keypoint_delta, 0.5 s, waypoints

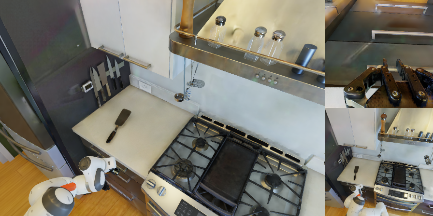R -295 1237 685, 26 88 39, -83 0 55, 26. Camera 1164, 0 70 71, 100 0 0

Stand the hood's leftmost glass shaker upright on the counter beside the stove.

R543379447556484491478484548
